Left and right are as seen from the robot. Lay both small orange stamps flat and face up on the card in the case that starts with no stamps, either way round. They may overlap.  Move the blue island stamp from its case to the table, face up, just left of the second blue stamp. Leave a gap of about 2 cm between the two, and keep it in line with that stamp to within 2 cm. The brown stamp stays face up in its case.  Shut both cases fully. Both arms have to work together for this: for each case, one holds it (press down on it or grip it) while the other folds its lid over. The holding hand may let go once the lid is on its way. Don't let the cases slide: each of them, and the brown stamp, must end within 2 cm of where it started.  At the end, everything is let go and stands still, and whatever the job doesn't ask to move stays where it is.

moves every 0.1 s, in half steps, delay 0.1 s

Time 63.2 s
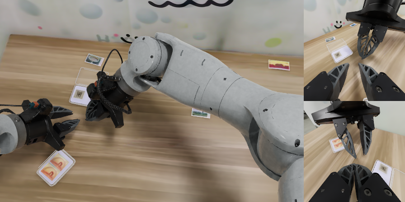C565 R457688323433571478468500595000e551614284 L450688325555570545564499423024e381630225

R505504520500524500500 L508500576502524502500
R503502510500514500500 L505500550502514500500
R503502510498514500500 L507502550500514500500
R503502520498520500500 L510506559498522500500
R505504522498522500500 L510500575500524500500
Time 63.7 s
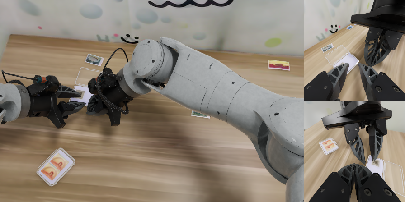C565 R457689329430571491487500599000e555616283 L452688342564570532545500411024e386632244

R501502510500514500500 L505500550500514500500
R501502510500516500500e513518490 L504508548500514502500
R502502518498522500500 L508518557498520502500
R503504520498524502500 L512516571498522500500
R503506522498524502500 L506522564498520500500
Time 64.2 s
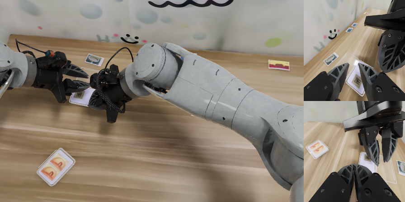C565 R457689334430571505506499600000e558619281 L455690356568570520528500404024e397632264

R504510518498522500500 L503528552498514500500
R504510516498518500500 L501528540498510500500
R501516510498514500500 L499522524498506502500
R503524508500512500500 L498518512
R503522504500508500500 L497514504
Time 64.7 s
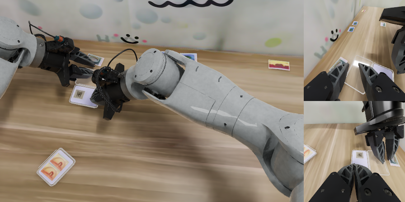C565 R458693338431571514520499598000e558622279 L456695363569571515521500402024e408630276

R500518500 L498508500
R498514500 L498504500
R500514500 L498504498
R502514498 L497504496
R502512498 L497504496
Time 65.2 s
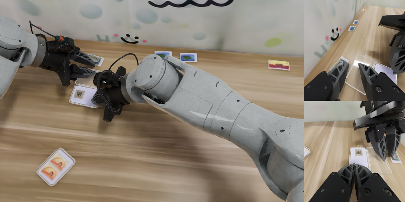C565 R458696338431571515521499598000e557624278 L456695364569571515521500402024e409629277

R499512496 L497504496
R499512496 L498504498
R499510496
R500508498
R500508498
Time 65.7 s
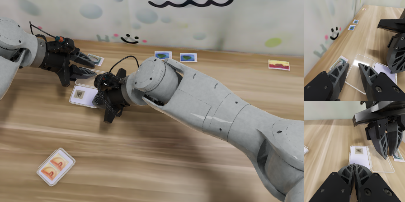C565 R458698338431571515521499598000e557625278 L456696364569571515521500402024e409629277

R502506498
R501506496
R501504496
R501504496
R501504496
R501504496
R501504496
R502504498
R502504498
R502504498
L499502496500502500500
L499504494
L499504496
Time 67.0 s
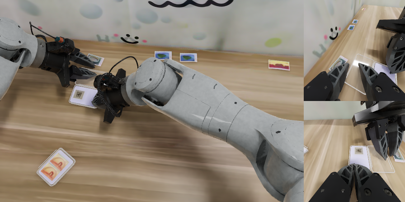C565 R458698338431571515521499598000e557625278 L456696363569571514520500402024e410629277

L499508496
L500512498
L498510498
L500510498
L500510500
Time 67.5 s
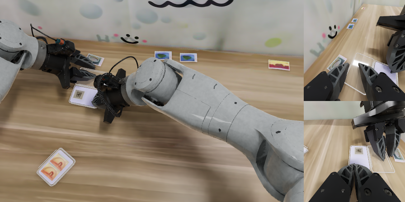C565 R458698338431571515521499598000e557625278 L456698363569571514520500402024e410630278

L500512500
L500500500
L500500500
hold
hold
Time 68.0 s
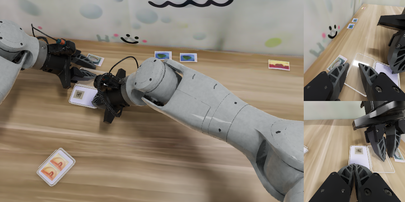C565 R458698338431571515521499598000e557625278 L456698363569571514520500402024e410630277

L497502492
L496502484
L496502482
L498500482
R502504502 L500488486
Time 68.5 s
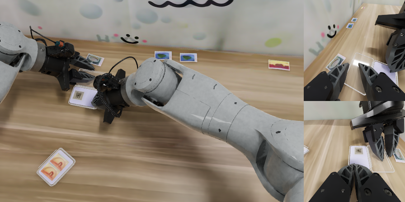C565 R458698337431571515521500598000e557625278 L455698361569571515521501402024e407630275

R504504503 L501480490
R504504503 L500474488
R504502503 L500470486
R504502503 L499470480
R504504503 L497472476
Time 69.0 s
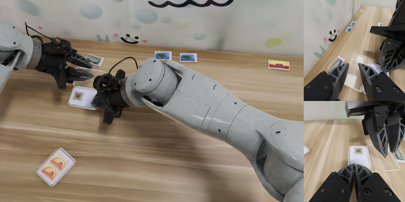C565 R457698337431571515520500598000e556625278 L455690358569571515521500402025e403630272

R504504503 L499480490500502498510
R504504503 L503486504500502498510
R504502503 L503498510500500500505
R504502503 L501508506
R504504503 L500514502
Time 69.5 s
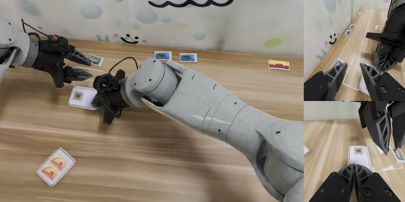C565 R457698337431571515520500598000e556625278 L455688358569571514519500402033e402629272

R504504503 L500512502
R504502503 L500510502
R504504503 L500510502e496494503
R504504503 L500512502e496494503
R504502503 L496510501
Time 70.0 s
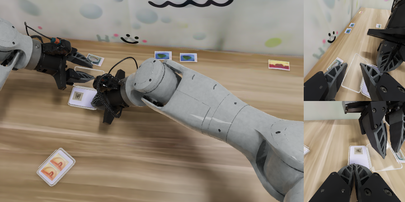C565 R457698337431571515520500598000e556625278 L456691359569571513519500402033e403629272

R504502503 L496502503
R504504503
R504504503
R504504503
R504504503
R504504503
R504504503
R504504503
R504504503 L503500504500500500490
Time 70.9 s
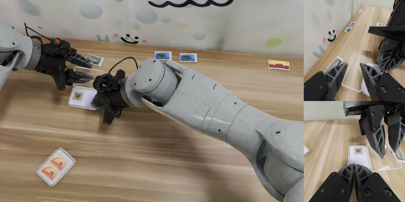C565 R457698337431570515520500598000e556625278 L455692359569571514520500402031e403629273

R504502503 L501498508500500500490
R504504503 L502500514502498500495
R504504503 L500504516
R504502503 L500508514
R504504503 L500510512
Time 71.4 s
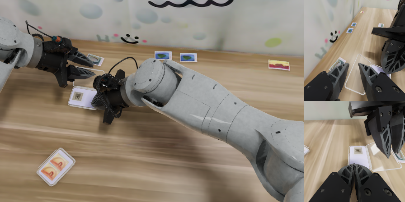C565 R457698337431570515520500598000e556625278 L456692362570570515520501402025e405629275

R504504503 L499510506
R504504503 L498510502
R504504503 L496512503
R504502503 L498512500
R504502503 L498508500
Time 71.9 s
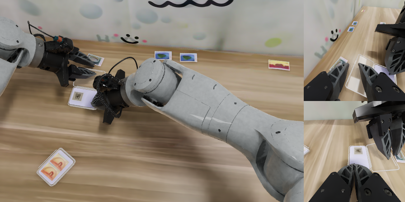C565 R457698337431570515521500598000e556625278 L456694363570570515520500402025e407629276

R504504503 L498508500
R504504503 L498510500
R504504503 L498506500
R504504503
R504502503
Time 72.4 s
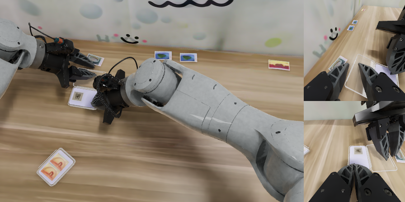C565 R457698337431570515521500598000e556625278 L456696363569571515520500402025e407629276

R504504503
R504504503
R504502503
R504504503
R504504503
R504504503 L496502499500494500500
R504504503 L494502497500488498500
R504502503 L493504491500492498500
R504504503 L493506491
R504504503 L497506496
R504502503 L500510500
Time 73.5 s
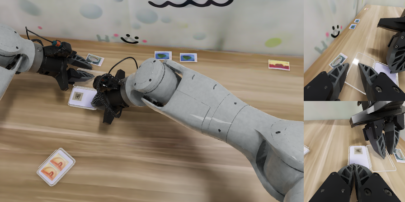C565 R457698337431570515521500598000e556625278 L454697362568570519525501403025e405630273

R504502503 L500508500
R504504503 L500508498
R504504503 L500510498
R504502503 L502512498
R504502503 L502514498
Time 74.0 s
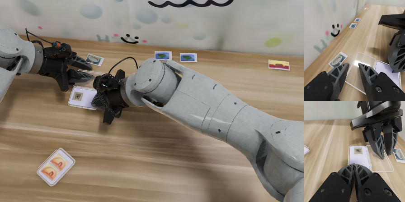C565 R457698337431570515521500598000e556625278 L454698363569570519525501403025e406631274

R504504503 L500500500
R504504503 L500500500500500500500
R504504503
R504502503
R504502503 L499502492
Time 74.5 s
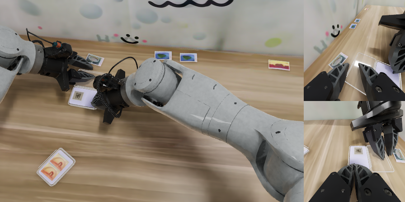C565 R457698337431570515521500598000e556625278 L455698363569570519525501403025e405631273

R504502503 L498502484
R504502503 L495502478
R504502503 L497500476
R504504503 L500490482
R505504505 L504482485
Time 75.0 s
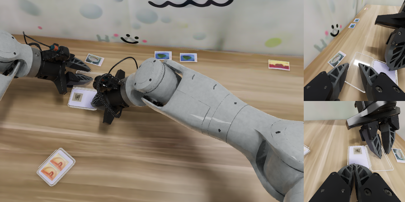C565 R457698337430570514520500598000e556625278 L453696360568570521526503404025e401631270

R505504505 L504476485
R505502505 L504474483
R505502505 L500470486
R505504505 L500468482
R505504505 L501474496500500498509
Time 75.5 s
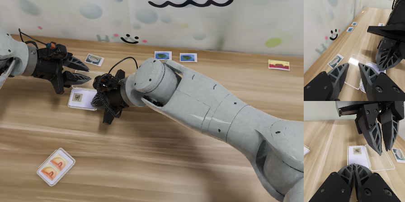C565 R457698337430570514520500598000e556625278 L453689356569570519525501403026e398630268

R504502503 L504478514500500498509
R504502503 L504492516500500500505
R504502503 L501506508
R504504503 L500516500
R504504503 L500514500
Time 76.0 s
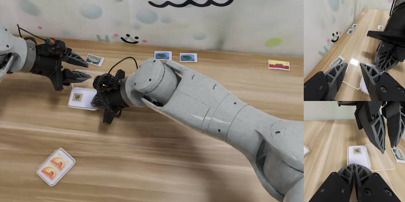C565 R457698337431570515521500598000e556625278 L454689358569570519525501403033e398630268

R504502503 L500512500
R504502503 L502512500
R504504503 L502514500
R504504503 L500512500
R504502503 L500508500
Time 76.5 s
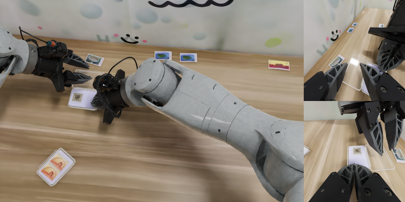C565 R457698337431570515521500598000e556625278 L454691358569570519525501403033e399630269

R504502503
R504504503
R504504503
R504502503
R504502503
R504504503
R504502503
R504502503 L501498504500502500491
R504504503 L503498508500504500491
R504504503 L506498513500504500495
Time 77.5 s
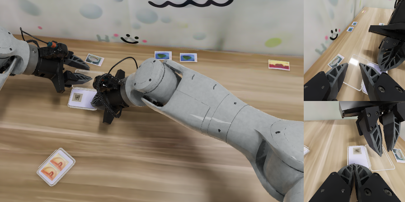C565 R457698337431570515521500598000e556625278 L454692359569570518524501403025e401630270

R504502503 L506500515498504500500
R504502503 L504504516498504500500
R504504503 L502506514
R504504503 L501506508500502500500
R504502503 L501506504
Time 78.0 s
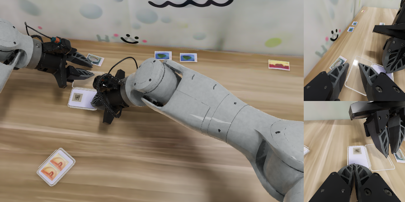C565 R457698337431570515521500598000e556625278 L455694362570570515521500402025e405629275

R504502503 L500508502
R504504503 L500510500
R504502503 L500508500
R504502503 L500506500
R504504503
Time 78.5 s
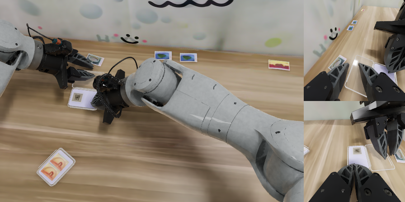C565 R457698337431570515521500598000e556625278 L455695362570570515521500402025e406629275

R504504503
R504502503
R504502503
R504504503
R504502503
R504502503
R504504503
R504502503 L496502501500490500500
R504502503 L492504499500482500500
R504502503 L493504493500488500500
R504502503 L495502493
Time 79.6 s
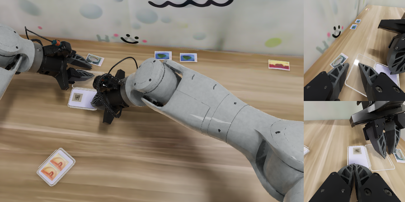C565 R457698337431570515521500598000e556625278 L454696362567571521528501404025e404631272

R504504503 L495500495
R504504503 L493500495
R504502503 L497504496
R504502503 L500508500
R504502503 L500506500
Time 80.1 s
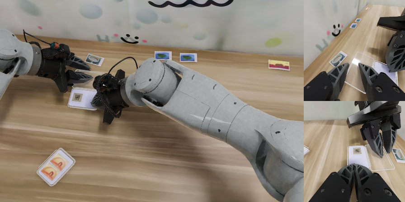C565 R457698337431570515521500598000e556625278 L453697361568571521529501404025e403631271

R504504503 L500506498
R504502503 L500508498
R504502503 L500512498
R504504503 L500514498
R504504503 L500500500
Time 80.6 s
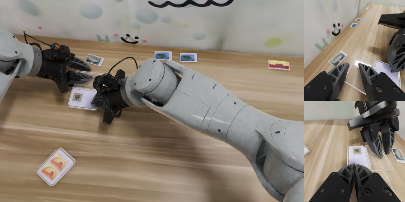C565 R457698337431570515521500598000e556625278 L453698362568570521529501404025e403631271

R504502503 L500500500500500500500
R504502503
R504504503
R504502503 L497502490
R504502503 L496502484
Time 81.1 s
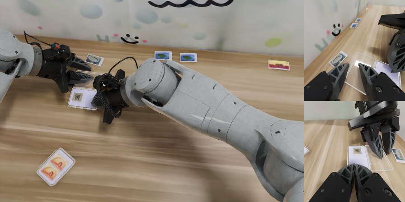C565 R457698337431570515521500598000e556625278 L453698362568570521528502404025e403632271

R504502503 L497502476
R504504503 L498500472
R504504503 L501490478
R507504505 L506482483
R507504505 L508476483
